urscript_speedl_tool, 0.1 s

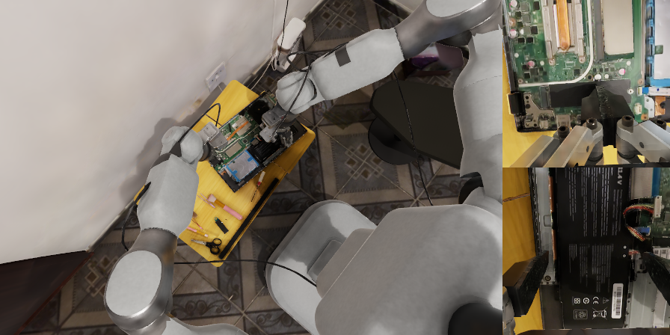R 85 934 283, -9 99 -8, -65 0 76, 84. L -123 939 216, 14 98 12, 65 0 -76, 0. Camera 965, 0 98 18, 100 0 0

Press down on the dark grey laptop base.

speedl(in_tool([-0.010, -0.002, 0.018, 0.00, 0.00, 0.00]), a=5) # right
rq_move(43) # right
speedl(in_tool([0.000, 0.000, 0.000, 0.00, 0.00, 0.00]), a=5) # left
rq_move(255) # left
